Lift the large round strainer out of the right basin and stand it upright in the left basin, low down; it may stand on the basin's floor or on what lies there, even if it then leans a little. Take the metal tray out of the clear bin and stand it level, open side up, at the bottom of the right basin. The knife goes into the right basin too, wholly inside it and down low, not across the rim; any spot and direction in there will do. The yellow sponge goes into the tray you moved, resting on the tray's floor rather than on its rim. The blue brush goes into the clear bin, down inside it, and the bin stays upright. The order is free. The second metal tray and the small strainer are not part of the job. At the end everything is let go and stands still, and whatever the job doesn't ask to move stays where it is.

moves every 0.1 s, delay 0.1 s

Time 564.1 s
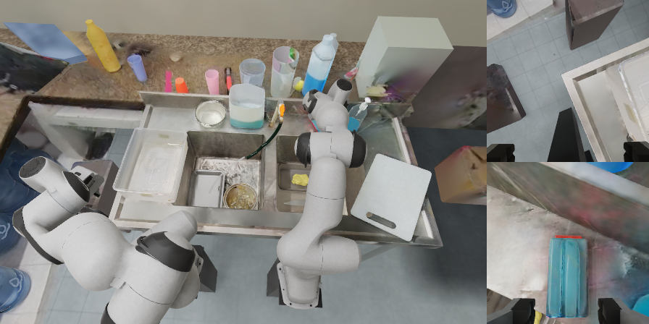C560 R606774479498598520594495533046e569677366 L361723335500600500543500590078e453643264

R501526512
R501523511
R501519510
R502516510
R502513509
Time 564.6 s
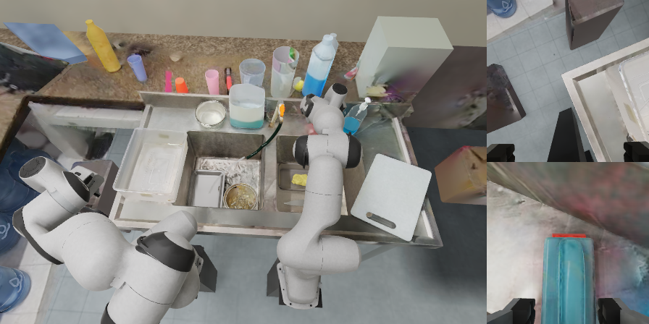C560 R605783481499598518594495533046e569685369 L361723335500600500543500590078e453643264

R502511508503501501500
R502510507503501502500
R502510507503501502500
R502509507503501502500
R502507507503501502500
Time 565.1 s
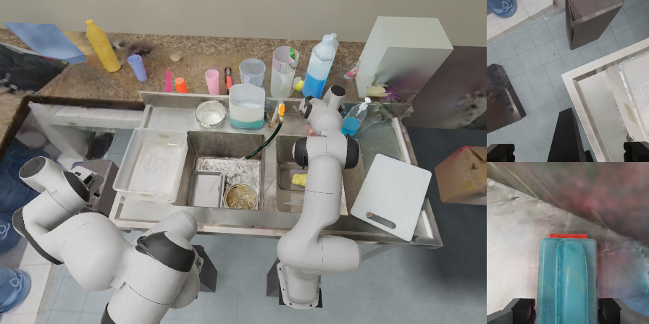C560 R605787482499598518594495533046e570689371 L361723335500600500543500590078e453643264

R501504506503501502500
R501502505503501502495
R501500504503501502495
R501500504503501502491
R500500504503501502491
